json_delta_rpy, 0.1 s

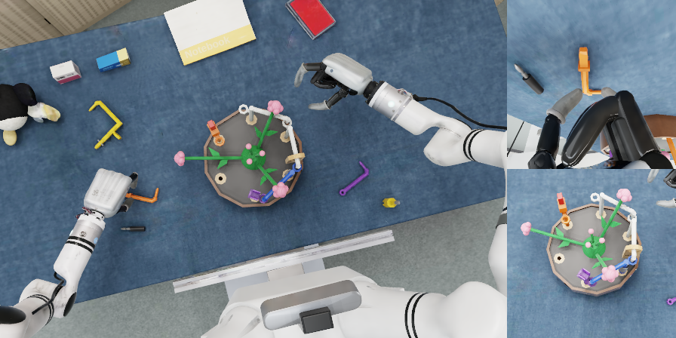R 439 -133 188, -27 91 -31, 93 33 18, 47, tips -23 95 124, -38 136 140, -30 83 79, -44 83 63, -60 81 54. L 332 334 43, -19 -42 -88, 90 -44 2, 24, tips 17 98 120, 42 120 139, 32 81 77, 43 81 61, 56 86 48. Camera 225 42 1008, 10 -2 -99, -24 -97 0

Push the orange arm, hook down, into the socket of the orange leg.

{"right": {"grip": 0.53}, "left": {"position": {"x": -1.8, "y": 1.8, "z": -2.5}, "rotation": {"roll": 0.1, "pitch": 0.1, "yaw": 0.1}, "grip": 0.30}}
